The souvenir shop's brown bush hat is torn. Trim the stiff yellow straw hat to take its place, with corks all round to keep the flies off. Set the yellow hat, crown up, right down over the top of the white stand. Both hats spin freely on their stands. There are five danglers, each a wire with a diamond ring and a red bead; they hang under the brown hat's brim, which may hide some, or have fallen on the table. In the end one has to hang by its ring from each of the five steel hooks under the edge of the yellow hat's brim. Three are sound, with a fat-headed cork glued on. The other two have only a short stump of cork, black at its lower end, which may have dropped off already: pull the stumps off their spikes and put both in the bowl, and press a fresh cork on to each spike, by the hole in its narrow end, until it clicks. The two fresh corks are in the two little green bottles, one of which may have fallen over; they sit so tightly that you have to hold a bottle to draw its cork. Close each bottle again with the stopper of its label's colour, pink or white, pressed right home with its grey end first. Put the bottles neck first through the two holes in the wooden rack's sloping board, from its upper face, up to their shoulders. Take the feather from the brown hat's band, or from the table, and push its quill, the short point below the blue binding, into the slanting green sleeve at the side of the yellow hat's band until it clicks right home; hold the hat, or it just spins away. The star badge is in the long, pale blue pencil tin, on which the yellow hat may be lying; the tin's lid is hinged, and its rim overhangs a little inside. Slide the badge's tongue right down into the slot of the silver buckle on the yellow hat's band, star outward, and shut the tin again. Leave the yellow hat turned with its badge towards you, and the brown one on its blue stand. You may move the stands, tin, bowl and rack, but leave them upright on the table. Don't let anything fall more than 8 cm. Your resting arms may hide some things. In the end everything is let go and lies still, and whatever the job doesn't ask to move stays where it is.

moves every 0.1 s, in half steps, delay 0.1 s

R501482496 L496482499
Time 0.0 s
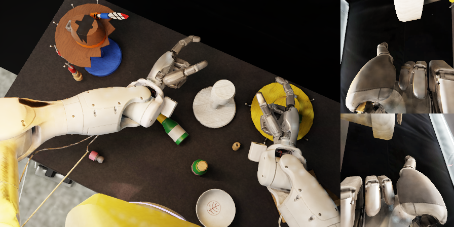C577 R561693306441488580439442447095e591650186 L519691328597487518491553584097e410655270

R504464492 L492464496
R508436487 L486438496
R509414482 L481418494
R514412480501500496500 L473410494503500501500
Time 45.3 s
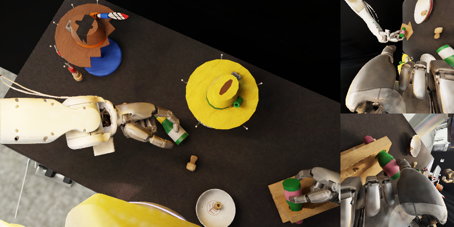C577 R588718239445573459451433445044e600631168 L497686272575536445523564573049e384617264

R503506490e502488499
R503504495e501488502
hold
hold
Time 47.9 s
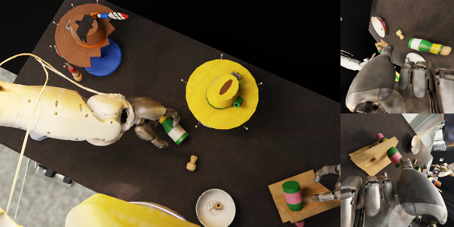C577 R602710241445573459451433445064e599626172 L494712280537582457539528588059e404613276

R504500501 L512554528550546517500
L514540523544542512505
L517530520537538509500
L513522514525526504500
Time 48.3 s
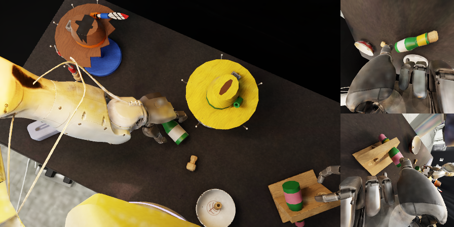C577 R604710241446573459450433445064e599625172 L496722286517597481564504576065e419612280

Re498484507 L510514509516518503500
Re498484507 L506506504507508502500
hold
hold
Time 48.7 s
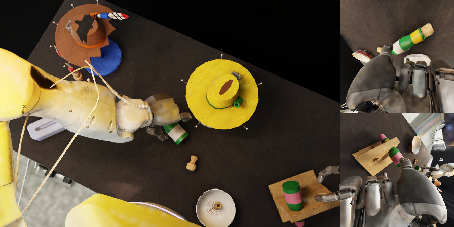C577 R603710241446573459451433445064e599624173 L498724288513599489573498569065e425613281

hold
hold
hold
hold
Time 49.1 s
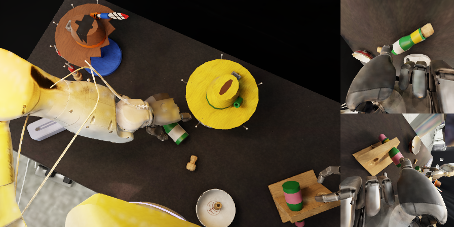C577 R604710241446573459450433445064e599623173 L498724288513599489572498569065e425613281

hold
hold
L501514497
L501526497
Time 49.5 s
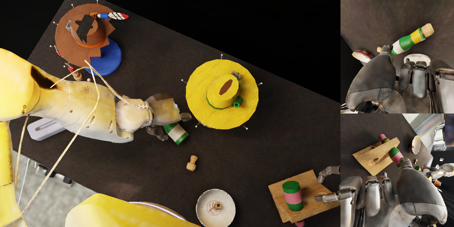C577 R604710241446573459450433445064e599623173 L498725288513599489572498569065e425613281

L501532496
L503536497
L503532497
L501526497
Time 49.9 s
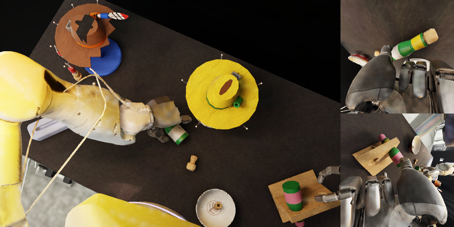C577 R604710241446573459450433445064e599623173 L499732288513599489572498569065e428618282

L499514498500500500460
L499504498500500500460
L500500500502500499460
L500500500502500499460
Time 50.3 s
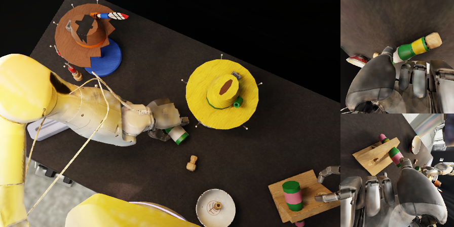C577 R604710241446573459450433445064e599623173 L499734287513599489572498569044e429620282

L500500500500502500460
hold
hold
hold
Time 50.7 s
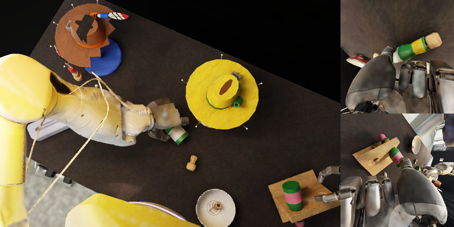C577 R604710241446573459450433445064e599623172 L499734287513599489572497569044e429620282

hold
R482494504508502506500 L500480500
R465486510518502511500 L500460500
R441474518532506519500 L499440490493494492490
R417466524543510528500 L496428476486490484490
R419466521543520534500 L496420451471482465490
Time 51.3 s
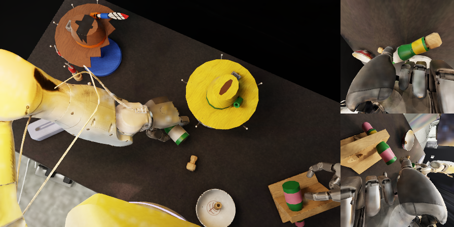C577 R593706245436573475456439434064e600624165 L498724285517597486571497571044e423615281

R422464518539528542500 L495416430459476453490
R439468512530540545495 L513416439455472454490
R454472507521546550495 L531418449454472459490
R460474507517548551500 L563426468455474467490
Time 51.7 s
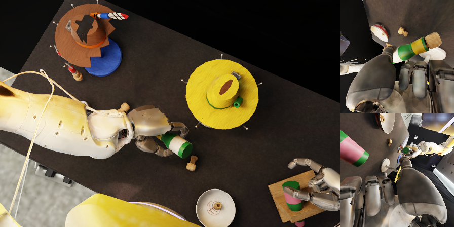C577 R577699249414550512457444429062e599627151 L500707272551579465556501583044e406616277

R460474505515548552500 L590428484452474472490
R460476505515548552500 L604430490452476476490
R460476505517548551500 L610432494451476479490
R460476505517546549500 L612432494451478481490
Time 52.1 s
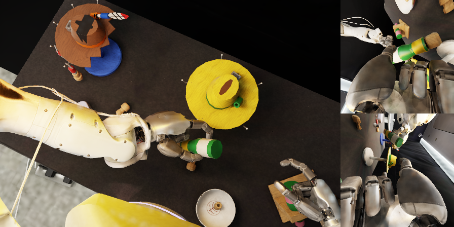C577 R567693250414510549457435437061e597629145 L520692268572551454540523589044e408622278

R456478507517542549500 L612434494451478481490
R448500507525514538493 L601442493456478481490
R442520509533490523493 L591448494461480484490
R453520510527484512500 L564462497471488489490
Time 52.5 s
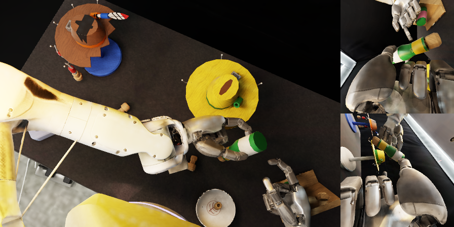C577 R557691253427474564465434434055e598635150 L543678266586523454530549582044e420630280

R463524502522484509500e471594491 L541474497482492491490
R480518498511492507500e480556492 L520488497492496496490
R495510497 L506496498
hold
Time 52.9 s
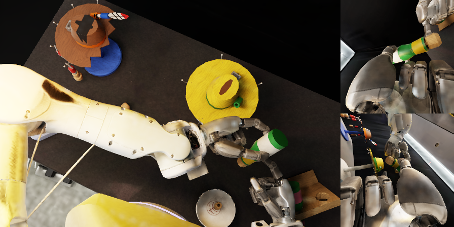C577 R551694254424463554474441424054e594648151 L551674265589514457529556578044e426634280

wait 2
R488498508501500497500
R478494516503500495500
R475490519
R473488520
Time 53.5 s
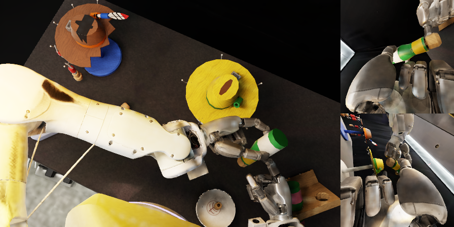C577 R548693256424464554473442423054e594650152 L551673265589514457529556577044e426634281

R474490517e491520499
R479492513e490522495
R489498504500498500460
R496498501500498500460
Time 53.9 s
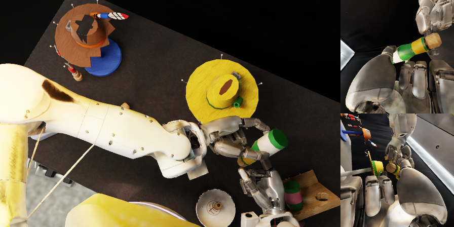C577 R543691259423464553473443423027e593653152 L551673265589514457529556577044e426634281

R500500500500500500474
R500500500500500500477
R500500500500500500477
R500500500500500500477
